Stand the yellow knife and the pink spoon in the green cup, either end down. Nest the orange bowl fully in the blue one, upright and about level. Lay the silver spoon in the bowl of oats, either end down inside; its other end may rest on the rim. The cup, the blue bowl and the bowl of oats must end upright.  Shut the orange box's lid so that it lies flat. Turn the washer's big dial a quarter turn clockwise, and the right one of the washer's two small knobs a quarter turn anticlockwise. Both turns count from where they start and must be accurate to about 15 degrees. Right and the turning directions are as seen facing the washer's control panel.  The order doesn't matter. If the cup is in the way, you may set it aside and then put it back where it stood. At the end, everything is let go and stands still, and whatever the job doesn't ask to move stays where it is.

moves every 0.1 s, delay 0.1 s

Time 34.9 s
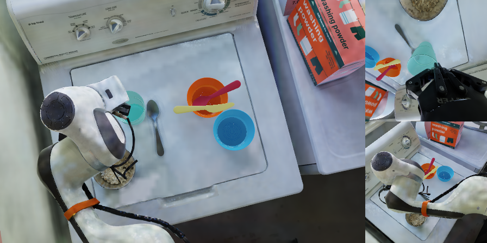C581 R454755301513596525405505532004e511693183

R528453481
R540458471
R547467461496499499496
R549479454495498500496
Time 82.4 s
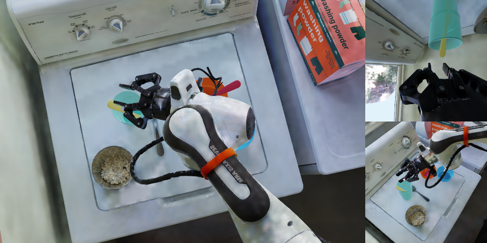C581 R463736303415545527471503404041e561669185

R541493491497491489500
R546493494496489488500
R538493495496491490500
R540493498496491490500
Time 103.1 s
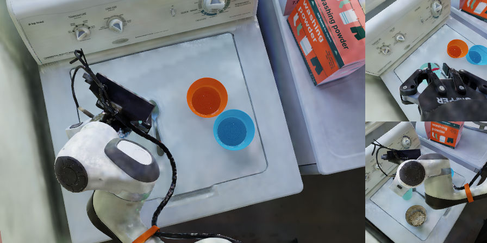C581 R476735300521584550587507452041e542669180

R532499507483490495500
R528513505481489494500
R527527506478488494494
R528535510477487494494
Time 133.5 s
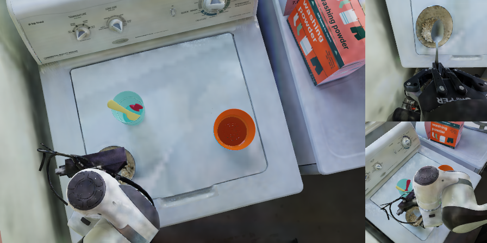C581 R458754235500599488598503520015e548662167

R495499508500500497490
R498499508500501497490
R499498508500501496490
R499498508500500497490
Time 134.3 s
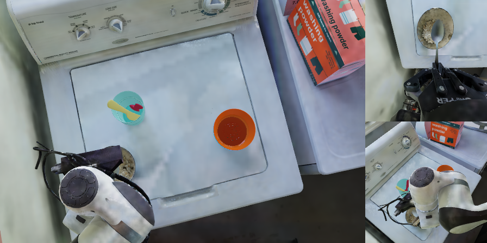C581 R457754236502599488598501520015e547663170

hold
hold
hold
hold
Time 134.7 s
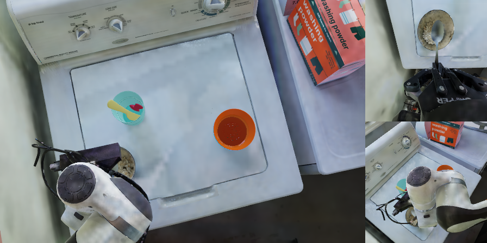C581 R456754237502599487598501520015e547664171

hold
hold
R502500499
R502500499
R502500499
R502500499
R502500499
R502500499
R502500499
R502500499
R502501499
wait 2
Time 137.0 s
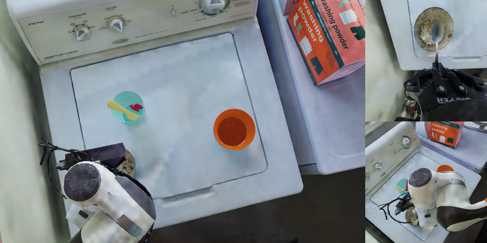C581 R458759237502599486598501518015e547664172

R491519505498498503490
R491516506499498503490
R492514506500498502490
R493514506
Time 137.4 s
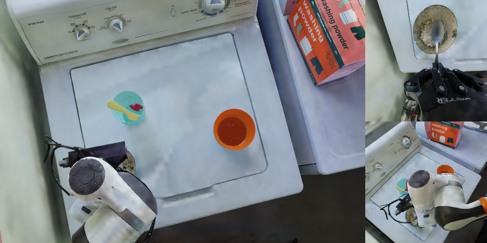C581 R458763238501599484598502518015e547665175

R493513506
R493512506
R493511506
R493509505
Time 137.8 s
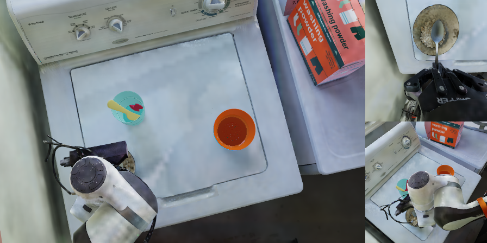C581 R458765238501599484598502518015e546666176

R493508505
R493507504
R493506504
R493506504500498501519
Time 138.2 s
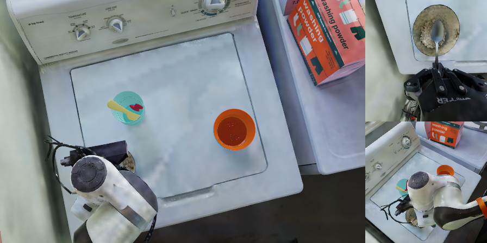C581 R458766239501599484598502518015e546666176

R493506504500498501519
R494506504500498501519
R495504503500498501512
R496501503
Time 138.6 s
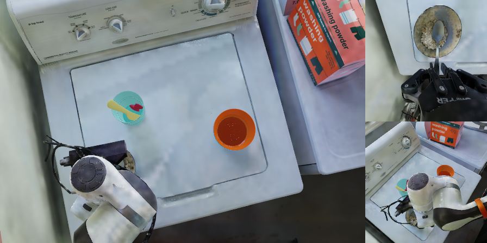C581 R457767239500599485598503519034e546666177

R497499502
R498498502
R499498501
hold
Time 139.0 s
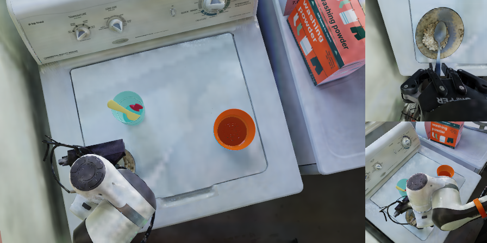C581 R456767240500599485598503520034e546667178

hold
R502500499
R502500499
R502500499
R502500499
R502500498
R501500498
R501500498
R501500498
R502500499
R501500499
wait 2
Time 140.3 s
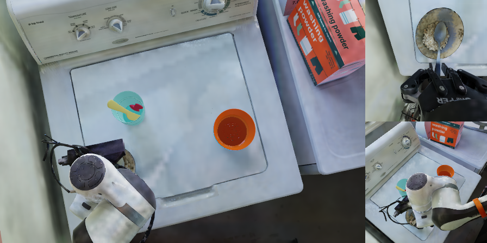C581 R456767240500599484598503520034e546667178

hold
R500489501
R500480502
R509461501500501500510
R518446498500501501510
R530436493500501501524
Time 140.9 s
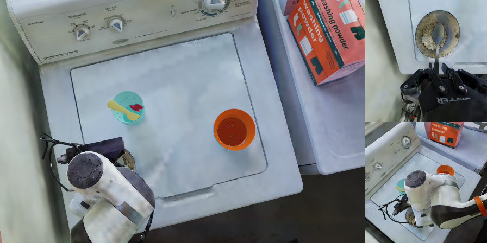C581 R457761241501599484598502520044e547666175

R539433487500501502516
R544434484500500502530
R546438481500500502521
R544448481500501502523
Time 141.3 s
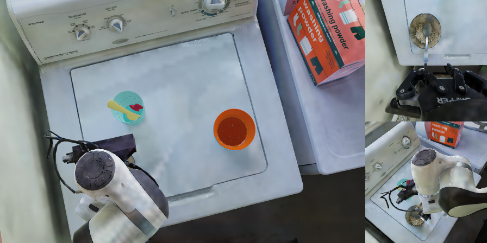C581 R468741239501599484598502521070e550661164

R540456482500501502514
R531470485500501502514
R522481487500501502509
R513492490
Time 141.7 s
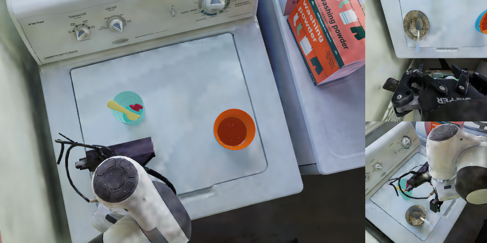C581 R478728236502599485598502521089e552658154

R507499492
R504502494
R503503494498502502500
R502502495498502502500
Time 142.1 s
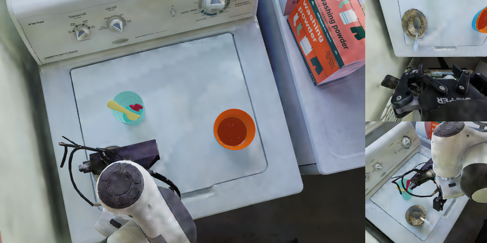C581 R479728235502599485598502521089e553657151

R502501496
R501500497
R500500498
hold
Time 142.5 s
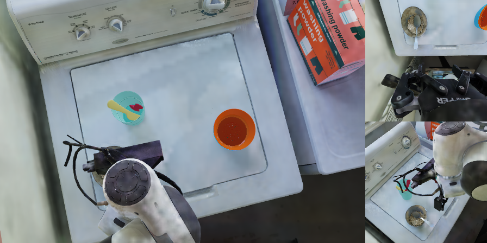C581 R480728234500599484598503519089e553657150

hold
R498500501
R498501502
R498501502
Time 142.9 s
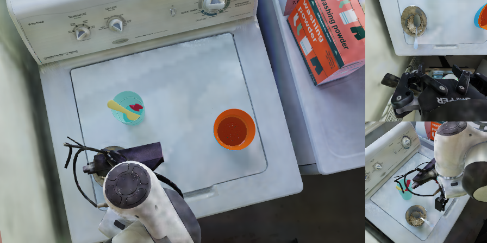C581 R480728234500599484598503519089e553657150

R498501502
R498501502
R498500502
R498500502
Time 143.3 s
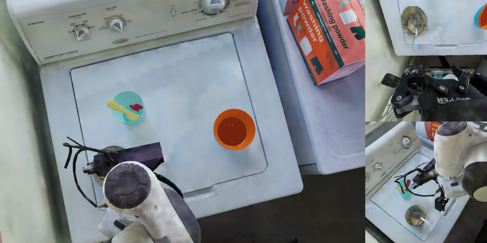C581 R480728234500599484598503519089e553657150

R499500502
R499500502
R499500502
R499501502
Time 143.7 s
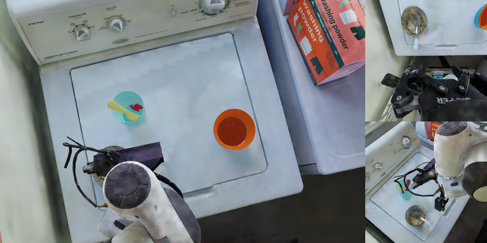C581 R480728234500599484598503519089e553657150

hold
hold
hold
hold
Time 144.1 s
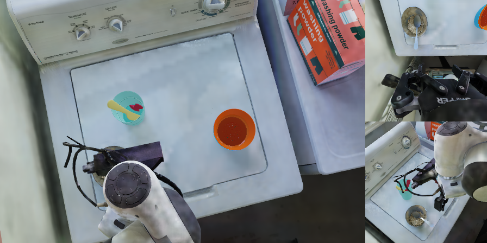C581 R480728234500599484598503519089e553657150

hold
hold
hold
hold
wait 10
done
